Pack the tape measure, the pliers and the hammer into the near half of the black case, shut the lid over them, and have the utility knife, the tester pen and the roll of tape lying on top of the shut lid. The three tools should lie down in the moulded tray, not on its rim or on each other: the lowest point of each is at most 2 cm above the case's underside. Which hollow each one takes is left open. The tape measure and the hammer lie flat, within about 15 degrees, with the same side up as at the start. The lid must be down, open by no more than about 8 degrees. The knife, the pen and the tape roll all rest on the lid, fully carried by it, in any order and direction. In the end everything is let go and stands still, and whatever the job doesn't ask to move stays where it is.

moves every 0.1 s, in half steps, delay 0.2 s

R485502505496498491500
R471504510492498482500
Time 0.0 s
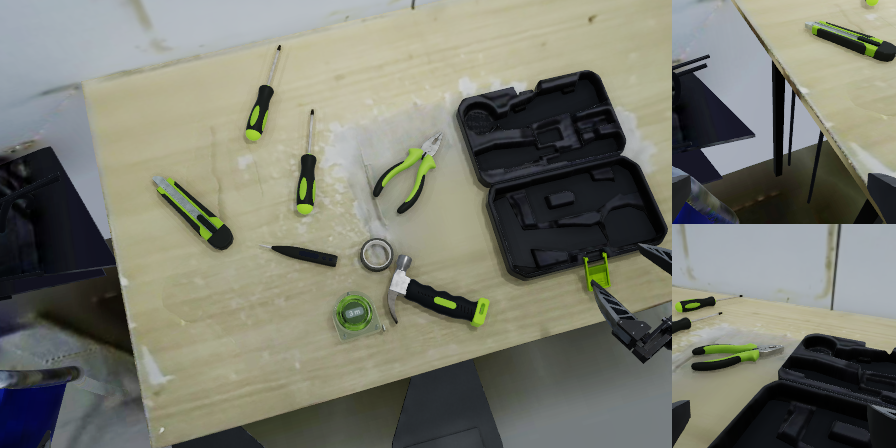C571 R591701302441525576579499561079e592677184 L402702251514558580599498485080e458686161

R443504516485492466500
R428506519477488456500
R414502520476482452500
R410502519476480450500
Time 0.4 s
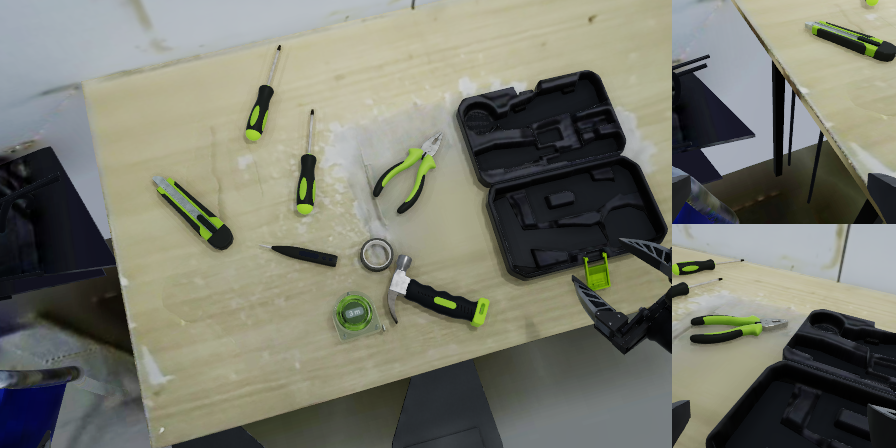C571 R582703305446547570576491564079e597675186 L402702251514558580599498485080e458686161

R402502516478476448500
R401498515480472451500
R397496511478468452500
R400496509480464453500
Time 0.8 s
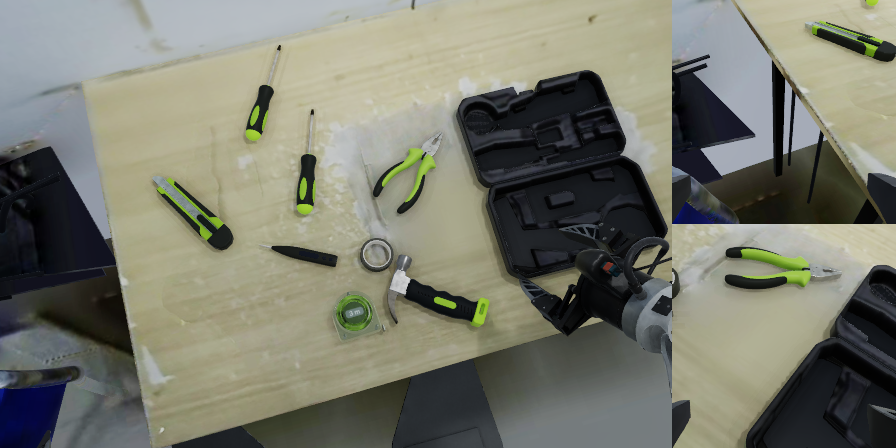C571 R564707307460576551562481576079e612668201 L402702251514558580599498485080e458686161

R441484516494476470500
R447492507490478463500e553268720
R424512483484464468500e506322708
R463500502488476463500e482326688
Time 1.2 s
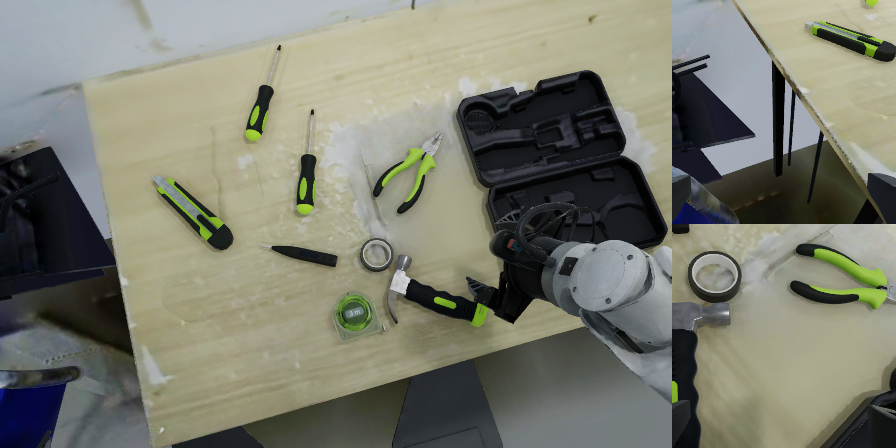C571 R545708306464586535542482589079e626655231 L402702251514558580599498485080e458686161

R501490523491494455500e459302681
R476496507484484441500e397254731
R450500495477470425500e321222768
R431506477476456413500e259202783
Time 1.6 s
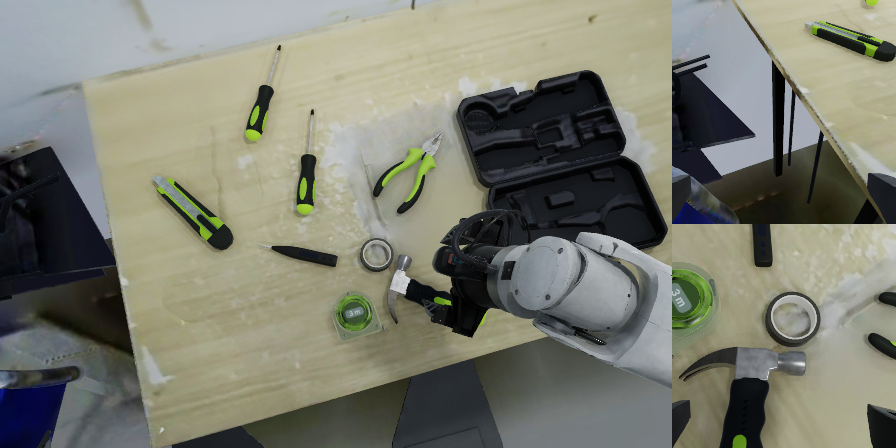C571 R531709301460588524528487595079e624648250 L402702251514558580599498485080e458686161

R422512465479438399500e196178786
R442518465489432389500e173162765
R469524475501426382500e157150733
R516528503516434379500e172142683
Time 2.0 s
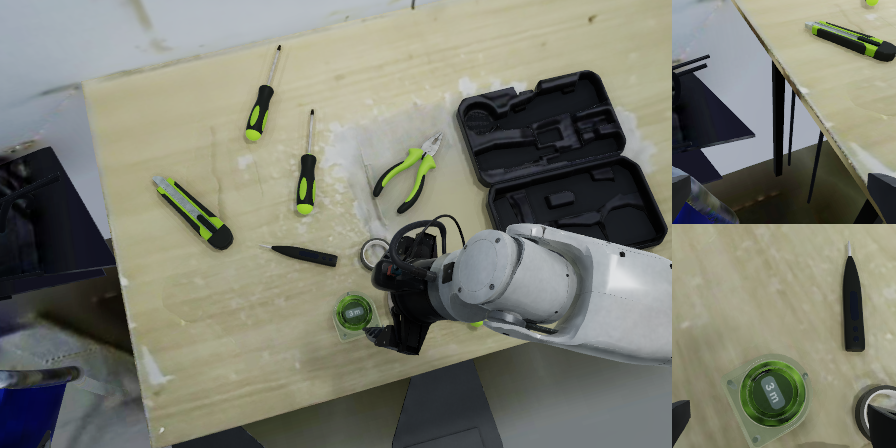C571 R506707288449586502512505599079e612646268 L402702251514558580599498485080e458686161

R556532537529446384500e198150629
R589530579539462394500e250182577
R603518608544480411500e307232532
R589500618543492436500e367300500
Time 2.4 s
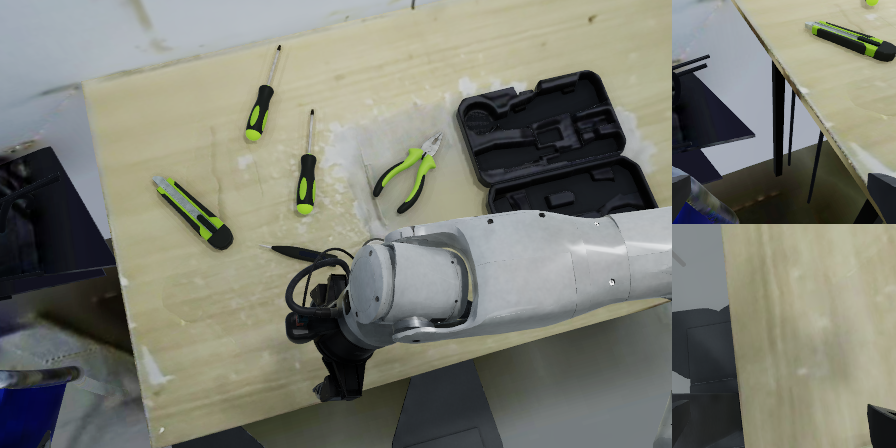C571 R495711273472594482484514598079e588628288 L402702251514558580599498485080e458686161

R551482593532498466500e428382484
R508480541516498493500
R497494505
hold
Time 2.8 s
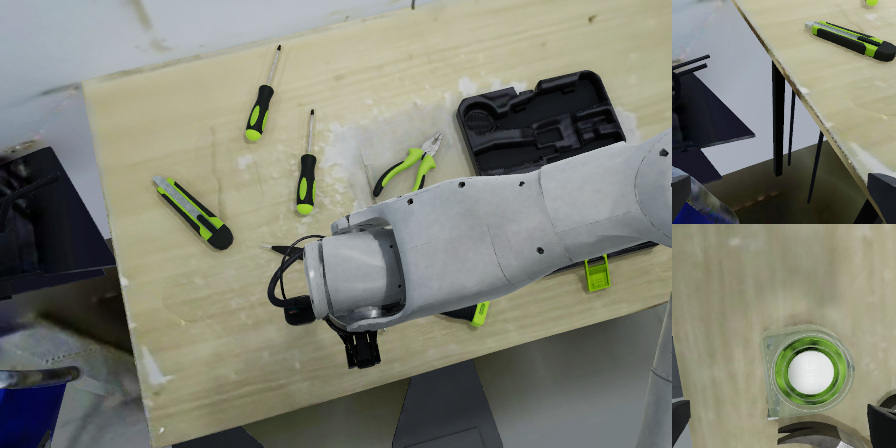C571 R506711287500600500483500599079e570604291 L402702251514558580599498485080e458686161

hold
hold
R500520508500496500500
R501542516500492500500
R502572517498492498500e457516509
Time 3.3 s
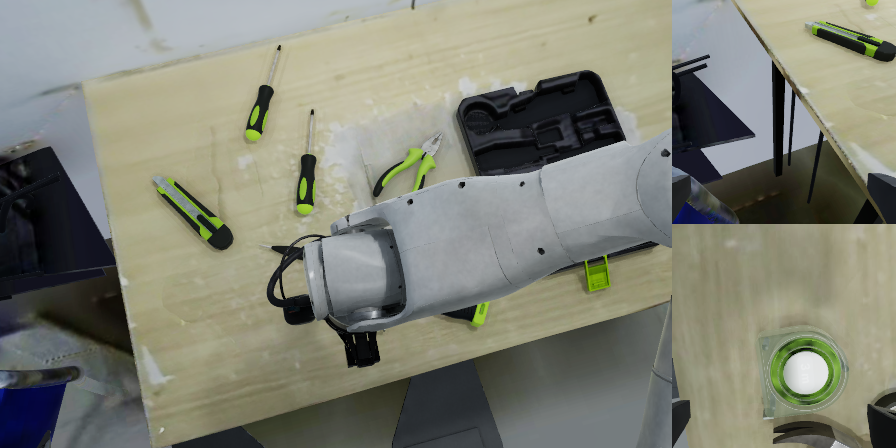C571 R506712288499600500481499598079e569604292 L402702251514558580599498485080e458686161

R503588515498490498500e446524511
R504580511501492496500
R502568502498496498500
R499550496
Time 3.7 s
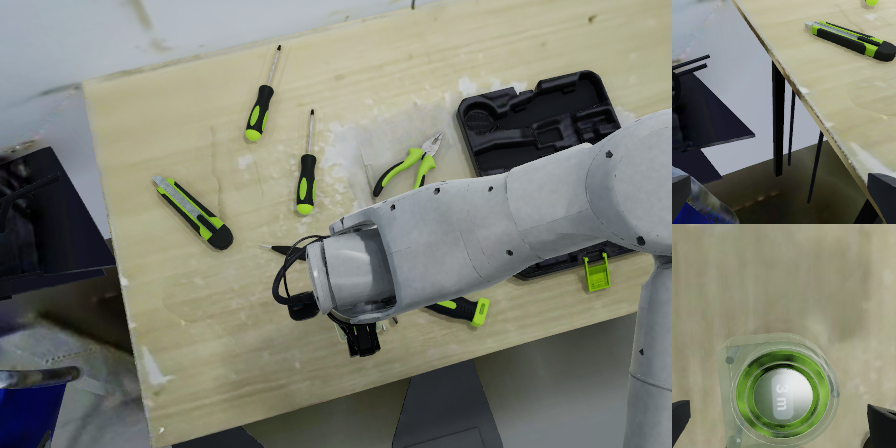C571 R506727292500600501476499597079e563608293 L402702251514558580599498485080e458686161

R501536494e473508502
R501518496e478496499
hold
R497498503
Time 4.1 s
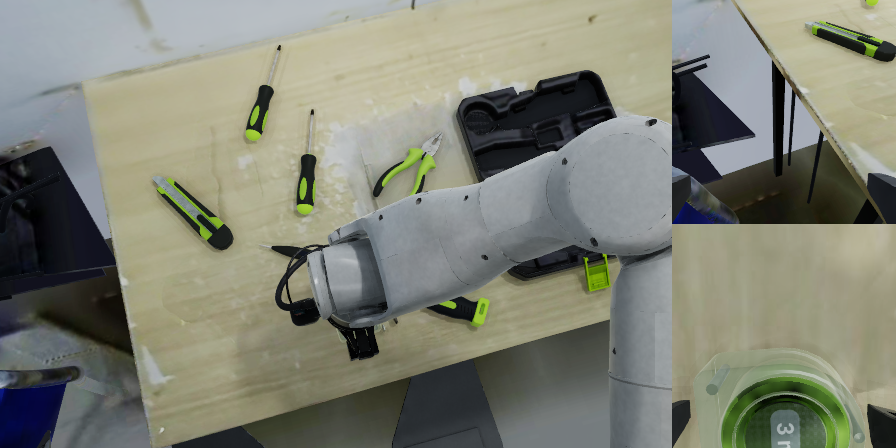C571 R507734291500600499476501597079e559612294 L402702251514558580599498485080e458686161

hold
hold
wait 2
R500500500500500500460
R500500500500500500460
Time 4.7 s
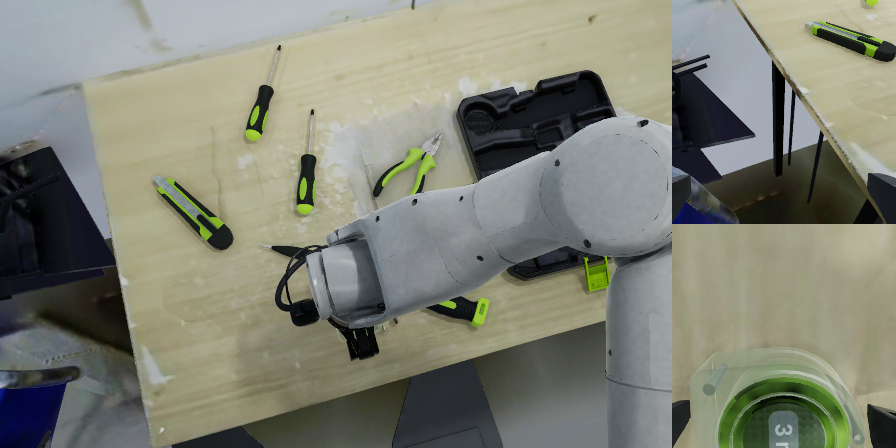C571 R506734292500600500475500597079e558611294 L402702251514558580599498485080e458686161

R500500500500500500460
R500500500500500500460
R500500500500500500460
R500482500
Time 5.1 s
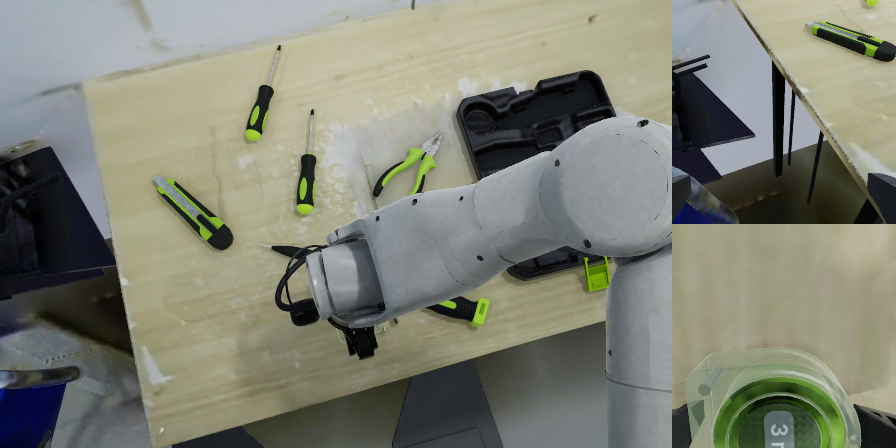C571 R506734292500600500475500597067e558611294 L402702251514558580599498485080e458686161

R500466500
R498446500
R500434502
R499444504e502444480
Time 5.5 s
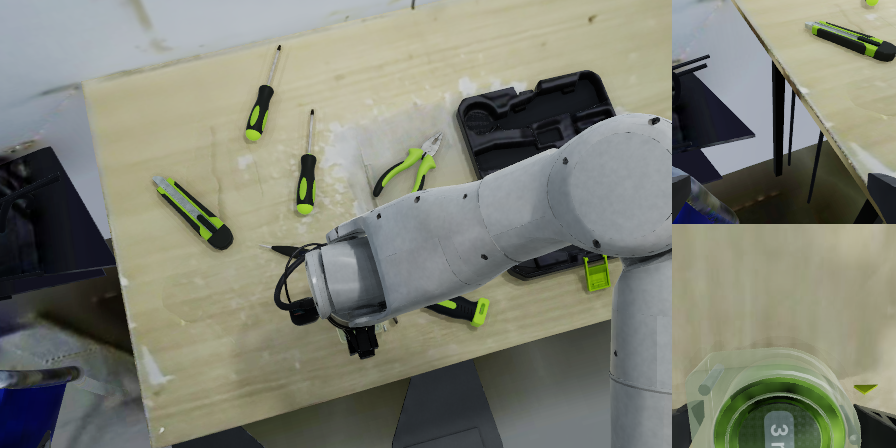C571 R506729291501600499475501597067e559607293 L402702251514558580599498485080e458686161

R499460506e494452482
R501480504
R498492502
hold
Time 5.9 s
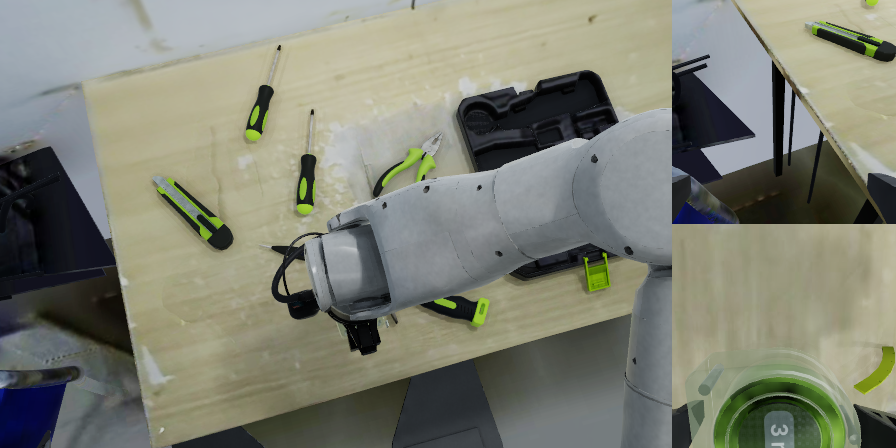C571 R506720292500600500475500597067e560600290 L402702251514558580599498485080e458686161

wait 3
R523498507
R546496516
R585494531
R610492540
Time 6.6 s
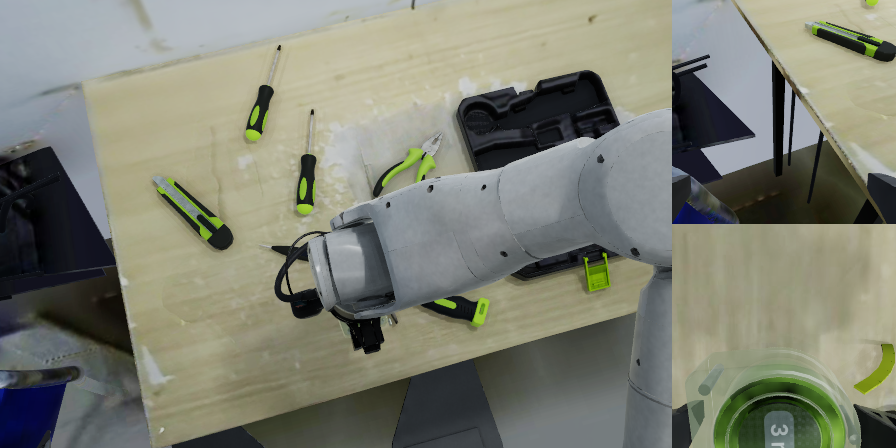C571 R511720293501600500475501597067e563598289 L402702251514558580599498485080e458686161

R627490548
R628486550
R630486551502506502490e609492460
R628486552502506502490e608500456
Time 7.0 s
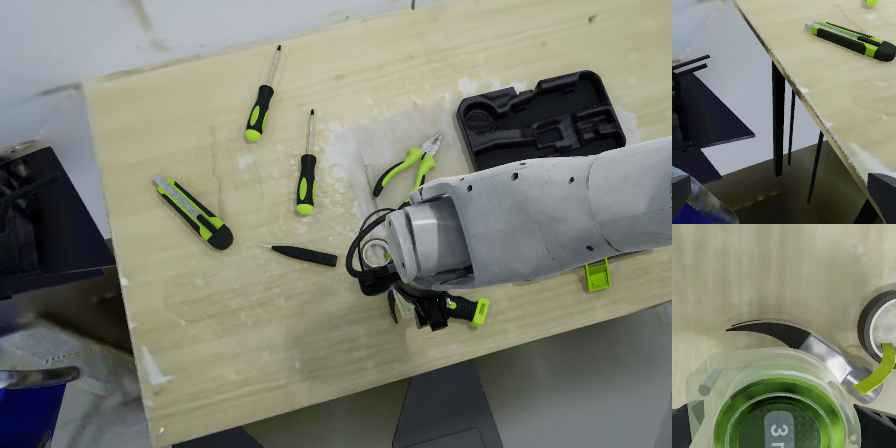C571 R535720301501600499474501596067e579594285 L402702251514558580599498485080e458686161

R626490550501506504490
R630488553502506502490
R630488553
R629488555e565510457
